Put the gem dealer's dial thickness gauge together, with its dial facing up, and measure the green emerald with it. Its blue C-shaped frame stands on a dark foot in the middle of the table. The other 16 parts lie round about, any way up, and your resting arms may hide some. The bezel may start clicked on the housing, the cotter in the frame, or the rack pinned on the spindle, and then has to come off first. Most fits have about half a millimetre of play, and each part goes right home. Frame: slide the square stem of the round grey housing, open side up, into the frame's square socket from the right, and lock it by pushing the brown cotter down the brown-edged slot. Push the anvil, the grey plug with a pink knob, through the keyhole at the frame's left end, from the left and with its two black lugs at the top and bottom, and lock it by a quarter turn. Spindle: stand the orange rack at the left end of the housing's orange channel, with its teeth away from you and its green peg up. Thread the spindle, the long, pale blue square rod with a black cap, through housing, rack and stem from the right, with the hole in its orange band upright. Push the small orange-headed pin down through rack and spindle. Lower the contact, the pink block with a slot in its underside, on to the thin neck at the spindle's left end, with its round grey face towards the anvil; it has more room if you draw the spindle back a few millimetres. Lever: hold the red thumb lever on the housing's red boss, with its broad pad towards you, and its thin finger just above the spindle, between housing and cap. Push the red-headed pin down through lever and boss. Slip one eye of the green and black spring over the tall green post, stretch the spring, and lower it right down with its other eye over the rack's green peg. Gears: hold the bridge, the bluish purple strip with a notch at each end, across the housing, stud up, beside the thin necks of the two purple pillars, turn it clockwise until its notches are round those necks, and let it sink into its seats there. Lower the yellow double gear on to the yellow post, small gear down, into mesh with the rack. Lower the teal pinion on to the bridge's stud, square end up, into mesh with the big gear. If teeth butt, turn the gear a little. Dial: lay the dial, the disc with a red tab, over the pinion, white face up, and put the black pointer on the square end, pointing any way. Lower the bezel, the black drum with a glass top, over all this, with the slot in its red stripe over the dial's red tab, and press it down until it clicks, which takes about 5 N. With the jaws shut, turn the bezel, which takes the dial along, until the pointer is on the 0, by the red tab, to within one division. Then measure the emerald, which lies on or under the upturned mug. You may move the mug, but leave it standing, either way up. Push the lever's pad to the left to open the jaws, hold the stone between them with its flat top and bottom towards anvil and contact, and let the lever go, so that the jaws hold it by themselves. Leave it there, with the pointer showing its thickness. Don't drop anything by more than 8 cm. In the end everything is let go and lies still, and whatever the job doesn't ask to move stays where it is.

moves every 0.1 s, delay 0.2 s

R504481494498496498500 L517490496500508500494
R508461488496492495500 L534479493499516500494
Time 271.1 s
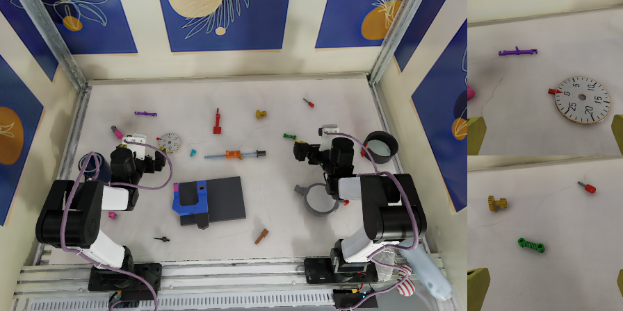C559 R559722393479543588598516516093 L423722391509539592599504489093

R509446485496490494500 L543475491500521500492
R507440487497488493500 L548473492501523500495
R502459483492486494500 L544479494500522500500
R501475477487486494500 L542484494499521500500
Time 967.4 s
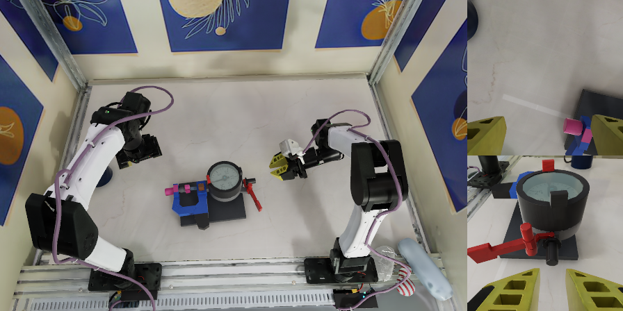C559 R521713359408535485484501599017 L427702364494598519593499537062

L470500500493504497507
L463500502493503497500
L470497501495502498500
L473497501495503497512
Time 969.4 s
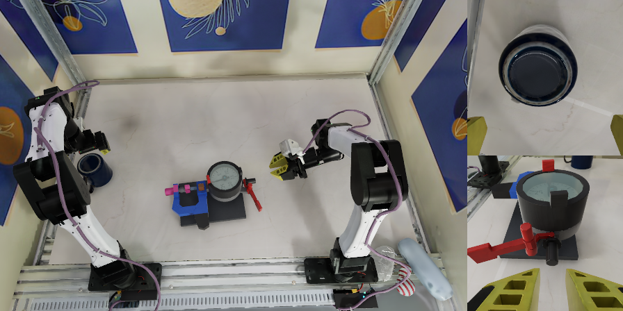C559 R521713359408535485484501599017 L384711371498600501591501540092

L495499501
L497497501
L499495501
L499495501
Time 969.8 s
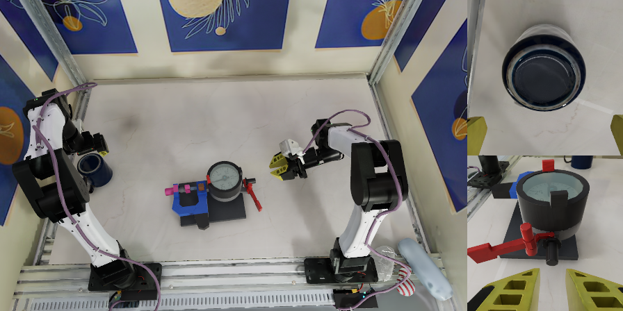C559 R521713359408535485484501599017 L383713371499600499592501540092

L499496501
L499496501
L500496500
L501497498
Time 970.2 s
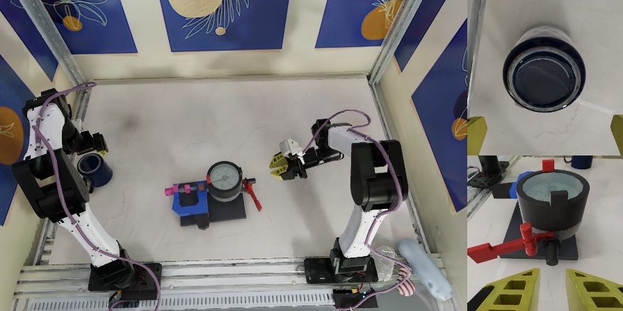C559 R521713359408535485484501599017 L382713371499600500592500540092

L502498497
L502499496
L501500496
L501500497
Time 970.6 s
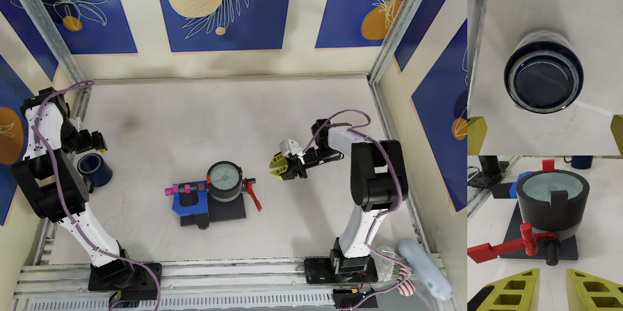C559 R521713359408535485484501599017 L382712372500600501592499540092

L500500498
hold
hold
hold
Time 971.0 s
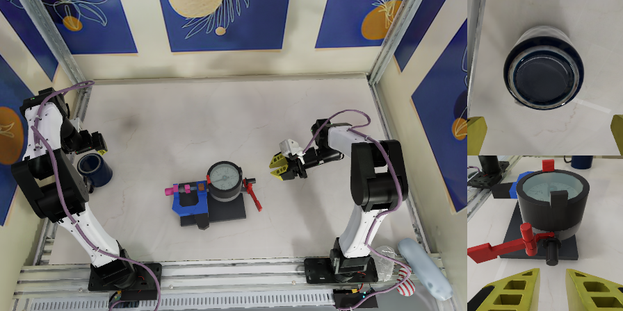C559 R521713359408535485484501599017 L382712371501600500592499540092

hold
L497507505
L495513510501500501500
L494519512
L493520513503500502500
L494519511503500502500
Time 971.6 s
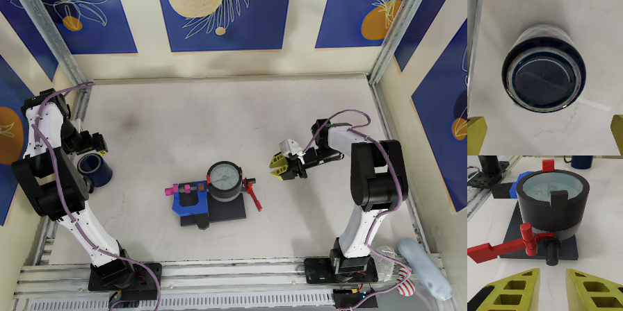C559 R521713359408535485484501599017 L382714371502600498592499540092

L495519507
L497519504
L498519502
L498518501
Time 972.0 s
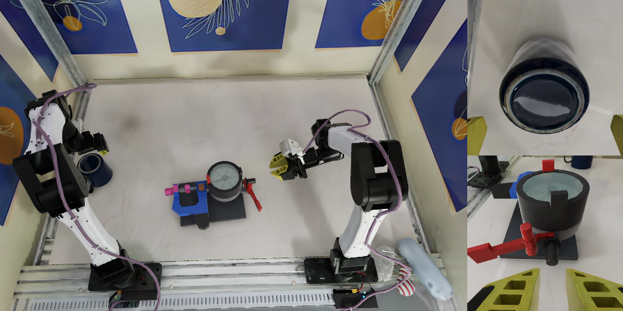C559 R521713359408535485484501599017 L381718374501600500592499540092

L498517501
L498517502
L498517502
L499514501
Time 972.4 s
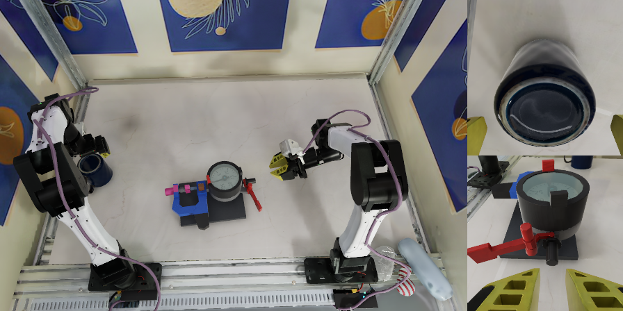C559 R521713359408535485484501599017 L381721374501600500592499540092

L499514500
L500514499500500500500
L500513498
L500512499
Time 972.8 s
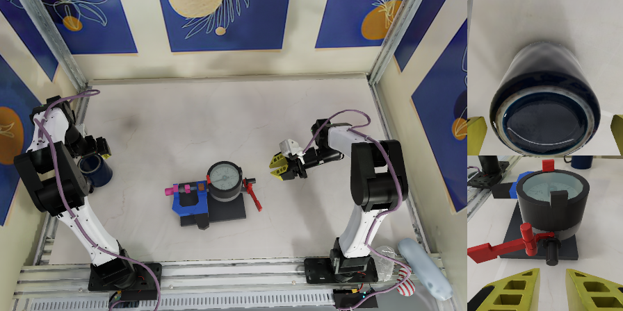C559 R521713359408535485484501599017 L380724374501600500592499540092

L500510499
L500509500
L500508499
L500508499
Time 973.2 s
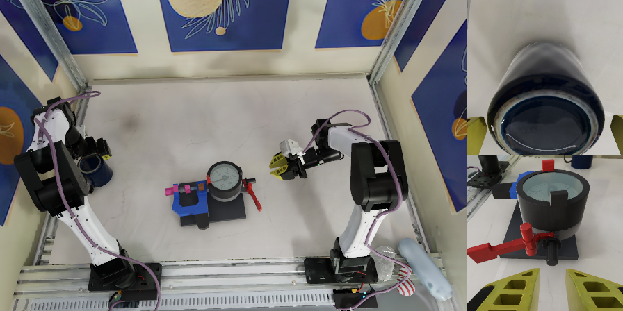C559 R521713359408535485484501599017 L380725374501600500592499540092

L500506499
L500504501
L500502501
hold
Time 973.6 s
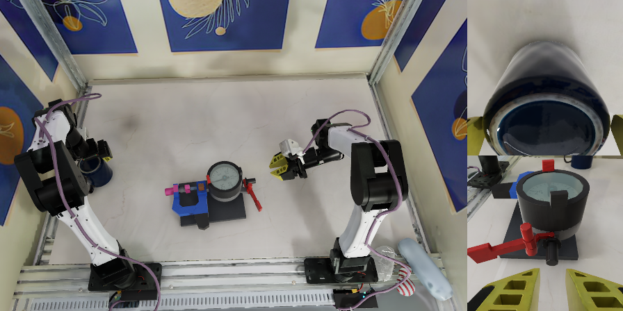C559 R521713359408535485484501599017 L381727373501600500592499540092

hold
hold
hold
L501500498499500500460
